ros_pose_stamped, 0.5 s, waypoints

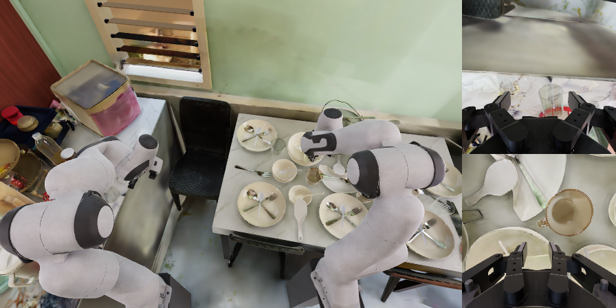R 520 -421 77, 5 -5 -100, -66 75 -7, 34. L 452 451 128, 10 46 -88, -98 17 -2, 85. Camera -172 43 1152, 57 -4 -82, -9 -100 -1
right_pose: {position: {x: 0.5201, y: -0.4209, z: 0.0766}, orientation: {x: -0.355, y: 0.934, z: -0.030, w: 0.013}}
right_gripper: {position: 0.0337}
left_pose: {position: {x: 0.4520, y: 0.4509, z: 0.1278}, orientation: {x: -0.626, y: 0.742, z: 0.148, w: 0.190}}
left_gripper: {position: 0.0849}

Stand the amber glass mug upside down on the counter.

right_pose: {position: {x: 0.4265, y: -0.3703, z: 0.0579}, orientation: {x: -0.224, y: 0.969, z: -0.104, w: 0.022}}
left_pose: {position: {x: 0.4581, y: 0.3820, z: 0.1498}, orientation: {x: -0.660, y: 0.751, z: 0.000, w: -0.003}}
left_gripper: {position: 0.0850}
